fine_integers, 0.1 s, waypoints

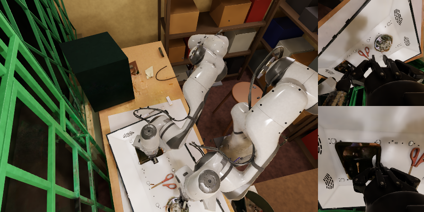R 489 259 67, 0 0 -100, -23 97 0, 11. L 396 498 194, 16 -7 -99, 42 91 0, 38. Camera 522 613 1147, -11 -54 -84, -98 21 0
48873,25897,6669,3600,-31163,-59,1142,39584,49849,19418,6336,29045,-537,3808

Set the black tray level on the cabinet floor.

49107,25943,7149,3550,-31269,-5,38,39675,49908,19465,6379,29033,-436,3785
